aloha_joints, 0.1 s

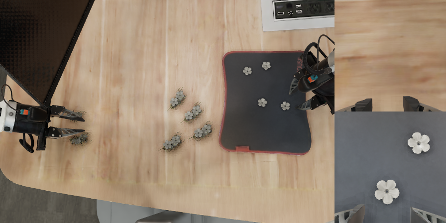R joints -5 -17 -26 -73 21 -32 67, 337 -395 42, -15 40 -91, 93 36 0, 33. L joints 39 -14 -2 -100 -36 -10 -49, 291 167 49, -5 -77 -64, -100 5 1, 23. Camera 120 -205 842, 24 16 -96, -1 -99 -17
[0.674, -0.248, -0.038, -1.751, -0.632, -0.170, -0.862, 0.29, -0.081, -0.297, -0.448, -1.281, 0.363, -0.553, 1.176, 0.42]

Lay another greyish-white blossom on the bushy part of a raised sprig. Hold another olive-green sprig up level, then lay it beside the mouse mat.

[0.636, -0.299, -0.058, -1.585, -0.637, -0.262, -1.012, 0.29, -0.084, -0.302, -0.449, -1.276, 0.368, -0.557, 1.177, 0.43]
